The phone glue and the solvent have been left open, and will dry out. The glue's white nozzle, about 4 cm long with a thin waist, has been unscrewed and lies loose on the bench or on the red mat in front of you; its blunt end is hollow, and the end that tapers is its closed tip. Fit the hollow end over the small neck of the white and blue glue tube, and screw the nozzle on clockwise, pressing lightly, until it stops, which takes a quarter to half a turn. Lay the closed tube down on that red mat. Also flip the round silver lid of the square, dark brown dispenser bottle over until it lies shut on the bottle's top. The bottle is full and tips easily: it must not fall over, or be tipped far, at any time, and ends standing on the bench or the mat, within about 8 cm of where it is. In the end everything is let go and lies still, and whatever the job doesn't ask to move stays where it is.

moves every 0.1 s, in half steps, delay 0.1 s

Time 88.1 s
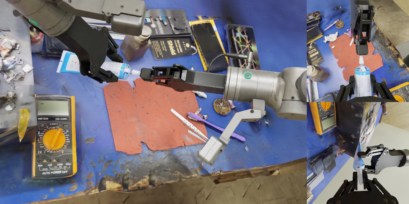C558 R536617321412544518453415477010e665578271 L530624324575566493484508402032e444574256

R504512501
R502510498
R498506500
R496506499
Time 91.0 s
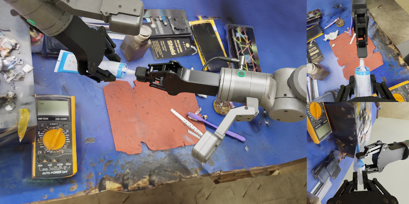C558 R535619322411542518459409508010e664581271 L529624324574567494485508401032e444574256

R496502497442526512490 L506496497
R496502497442526512490 L506494497
R496502497442526512490 L506494497
R496504497442526512490 L506494497
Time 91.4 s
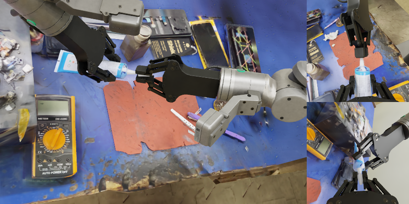C558 R535619322411541518474420553010e663583270 L529624324574567494485508401032e444574256

R496504497444526513490e494526487 L506494497
R498504498442528512490e494528485 L506494497
R499502496440528512490 L504496497
R499502496442526510490 L504496497
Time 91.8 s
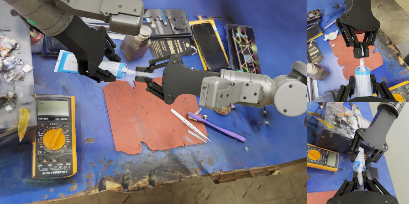C558 R535619322411541519494449586010e662587268 L529624324574567494485508401032e444574256

R496502497444526513490 L504496499
R496504497442526512490 L504496499
R497504496442526512490 L504496499
R497502496442526512490e485536478 L504496499
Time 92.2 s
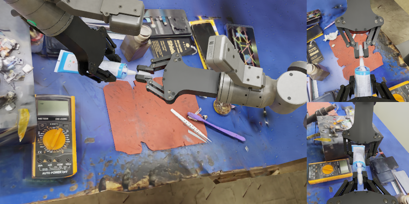C558 R535619322411542519516489598010e661591265 L529624324574566494485508401032e444574256

R497502496442528512490e483542476 L504496499
R497502496442528514490 L504496499
R497502496442526514490 L504496499
R497502496442526514490 L502496498
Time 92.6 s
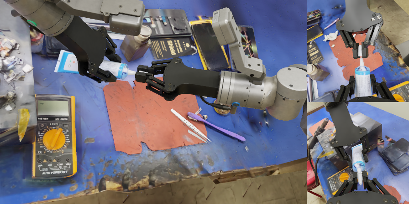C558 R535619322411542520533527591010e658597262 L529624324575566494485508401032e444574256

R497502496442526512490 L502496500
R495502495442526512490
R495502495442528514490e456552466
R495502495440528514490e458546466
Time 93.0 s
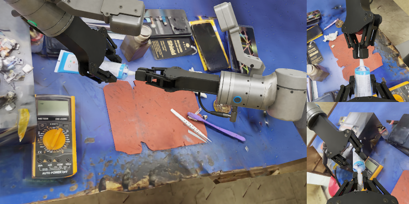C558 R535620322412542520545564563010e653604257 L529624324575566493485508401032e444574256

R497500496440526514490
R497500496442526514490
R495502495442528514490
R494502497442528514490
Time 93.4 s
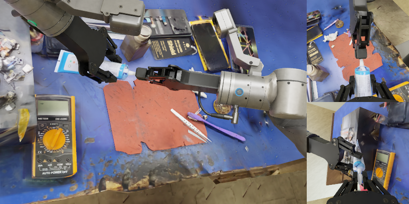C558 R535620322412542519545588514010e647611252 L529624324575566493484508402032e444574256

R495500495467514508490
R495500495492502503490
R495500495
R495500495
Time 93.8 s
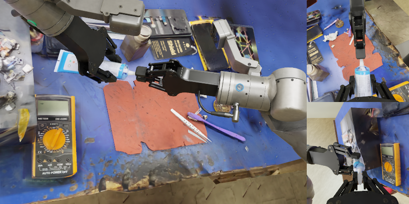C558 R535620322412542519543590498010e646612251 L529624324575566493484508402032e444574256

R495500495
R495500495
R495500495
R495500495
R495500495477510505490
R495500495456520510490
R497500496450522512490
R500500500500500500490
R500500500500500500490
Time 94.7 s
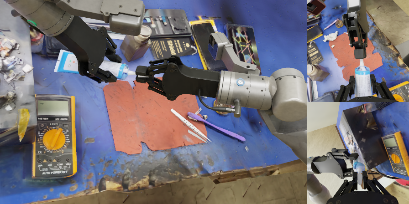C558 R535620322412543520538590477010e645613250 L529624324575566494485508401032e444574256

R501500496488504502490
R500500498494502501490
hold
hold
